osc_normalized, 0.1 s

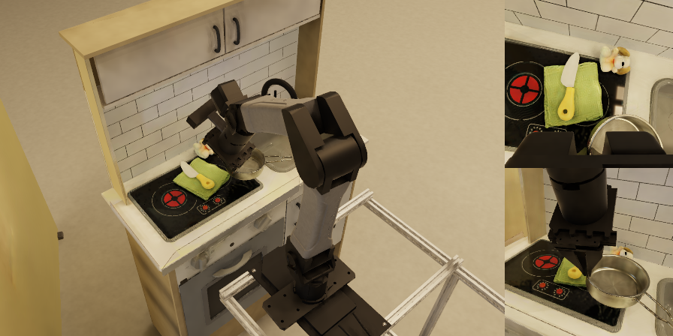R 322 -41 73, 50 2 -86, 21 -97 10, 4. Camera -364 426 903, 56 -43 -70, -61 -79 0

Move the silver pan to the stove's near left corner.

[0.002, 0.000, 0.005, -0.001, -0.005, 0.005, 1.00]
